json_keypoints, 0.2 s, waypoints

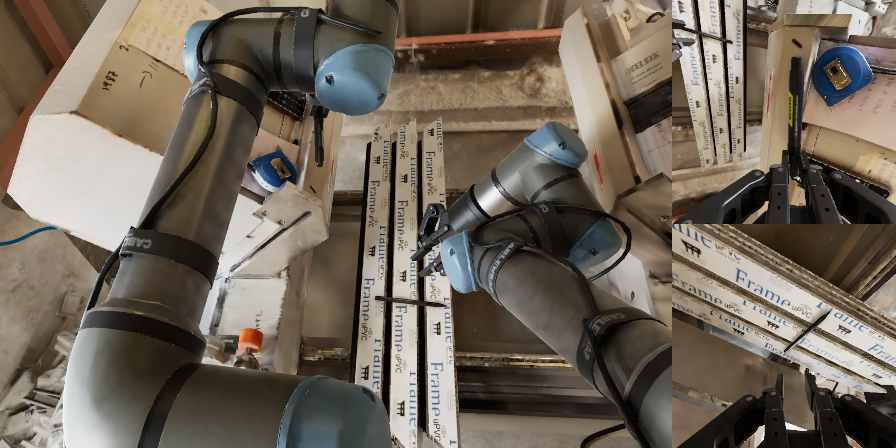R 536 8 275, -9 58 -81, -88 -43 -21, 28. L 658 166 523, 27 38 -88, -13 92 36, 15. Camera 3 9 1060, 61 16 -78, 9 -99 -13
{"right": {"points": [547.0, -61.6, 371.4, 556.7, 18.8, 279.6, 514.5, -1.8, 269.7]}, "left": {"points": [625.9, 119.6, 628.7, 655.5, 181.9, 528.9, 660.1, 149.6, 516.2]}}

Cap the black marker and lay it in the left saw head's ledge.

{"right": {"points": [540.0, -61.5, 361.6, 554.3, 16.7, 268.6, 509.9, 1.0, 260.8]}, "left": {"points": [641.4, 127.0, 629.6, 671.9, 182.9, 527.4, 674.2, 164.4, 520.0]}}
